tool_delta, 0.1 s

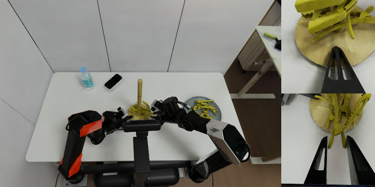R 90 841 401, -58 70 40, 56 -1 83, 23. L -36 938 436, 75 37 55, 58 2 -81, 0. Camera 953, 2 84 54, 100 -2 0

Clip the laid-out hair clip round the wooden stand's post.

R520495524501498499477 L479502500499492498500
